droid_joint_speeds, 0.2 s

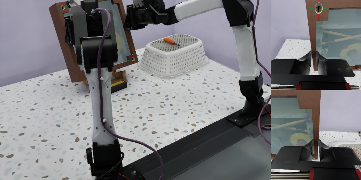R joints 24 107 83 12 18 5, 544 -123 233, 97 9 -21, 8 -100 -2, 18. L joints -26 102 79 8 -30 -6, 517 154 240, 97 10 -23, 9 -100 -3, 18. Camera -515 570 654, 71 -49 -51, -57 -82 0

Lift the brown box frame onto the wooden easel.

[-0.01, 0.09, 0.00, 0.05, -0.01, 0.00, 1.00, 0.02, 0.09, 0.00, 0.05, 0.01, 0.01, 1.00]
